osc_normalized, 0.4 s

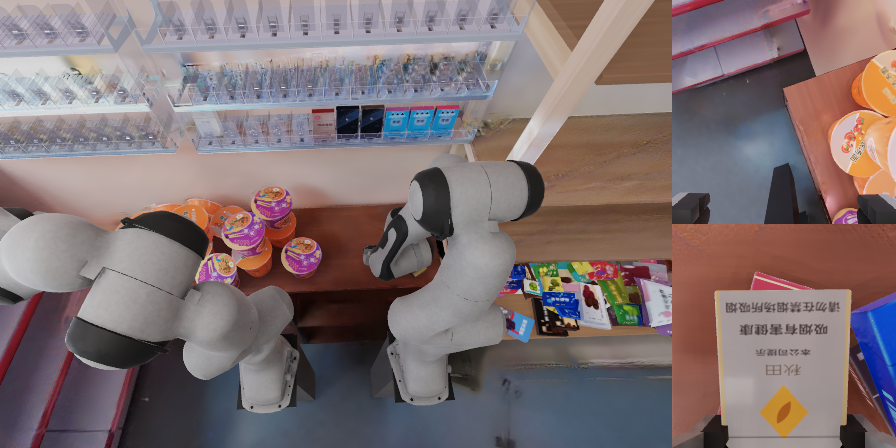R 274 -183 46, -10 0 -99, 1 -100 0, 49. L 174 700 346, 0 0 -100, 94 -35 0, 78. Camera -191 12 1104, 52 -1 -85, -4 -100 -2

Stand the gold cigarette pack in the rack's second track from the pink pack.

[0.044, -0.002, 0.346, -0.179, 0.178, 0.052, -0.21, 0.000, 0.000, 0.000, 0.000, 0.000, 0.000, -1.00]
